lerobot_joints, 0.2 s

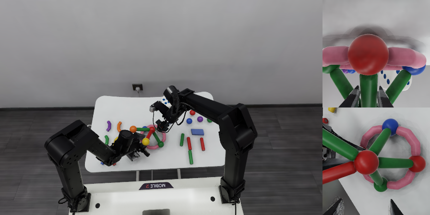R joints 32 109 78 -48 -27 -14, 294 -39 139, -11 48 -87, 71 -58 -40, 45. L joints -41 107 25 46 4 -174, 279 37 57, 53 -59 -61, 74 67 1, 17. Camera -101 -23 925, 54 -2 -84, -5 -100 -1
{"right_j1.pos": 31.6, "right_j2.pos": 108.5, "right_j3.pos": 77.7, "right_j4.pos": -48.3, "right_j5.pos": -26.6, "right_j6.pos": -14.5, "right_grip.pos": 55, "left_j1.pos": -40.7, "left_j2.pos": 107.2, "left_j3.pos": 24.8, "left_j4.pos": 46.2, "left_j5.pos": 4.4, "left_j6.pos": -174.0, "left_grip.pos": 20}

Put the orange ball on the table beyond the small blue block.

{"right_j1.pos": 28.8, "right_j2.pos": 117.2, "right_j3.pos": 86.3, "right_j4.pos": -54.3, "right_j5.pos": -48.4, "right_j6.pos": -38.1, "right_grip.pos": 56, "left_j1.pos": -40.9, "left_j2.pos": 107.2, "left_j3.pos": 24.9, "left_j4.pos": 46.3, "left_j5.pos": 4.9, "left_j6.pos": -173.7, "left_grip.pos": 0}
